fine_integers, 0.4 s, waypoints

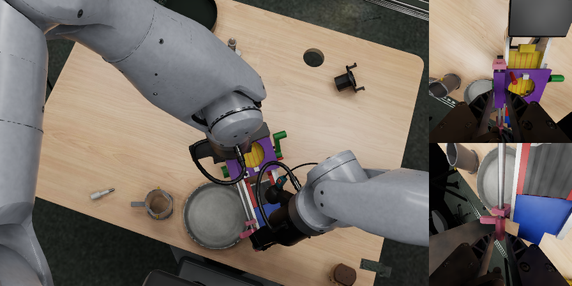R 174 -39 77, -39 31 -87, 60 -63 -49, 16. L 304 63 115, -6 -5 -100, 61 -79 0, 19. Camera 93 23 937, 27 9 -96, 33 -95 0
17448,-3910,7665,-24664,-10133,3440,1589,30357,6347,11519,29480,9991,-1074,1940

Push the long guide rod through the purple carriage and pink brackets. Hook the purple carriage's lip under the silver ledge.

17659,-3694,7727,-24669,-10242,3607,0,30413,6344,11539,29545,9998,-1040,3284
